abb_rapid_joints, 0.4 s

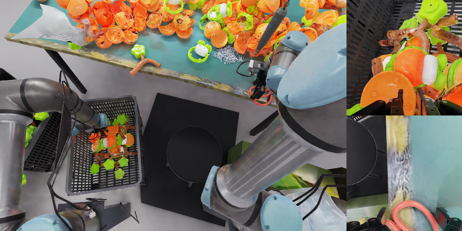R joints 59 -71 118 -137 -90 83, 500 -450 750, 0 0 -100, 91 -40 0, 80. L joints 95 -6 88 -159 -110 -10, 508 386 292, -19 -36 -91, -32 90 -29, 25. Camera 82 -12 1490, 39 -6 -92, -8 -100 3
T_ROB_R: MoveAbsJ [59.0,-71.0,118.3,-137.3,-89.8,82.8], vmax, fine, tool0;
T_ROB_R: g_MoveTo 80.2;
T_ROB_L: MoveAbsJ [94.9,-5.5,88.1,-158.8,-110.4,-9.7], vmax, fine, tool0;
T_ROB_L: g_MoveTo 25.2;

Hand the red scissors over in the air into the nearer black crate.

T_ROB_R: MoveAbsJ [59.0,-70.9,118.4,-137.5,-89.8,82.8], vmax, fine, tool0;
T_ROB_R: g_MoveTo 40.3;
T_ROB_L: g_MoveTo 25.7;
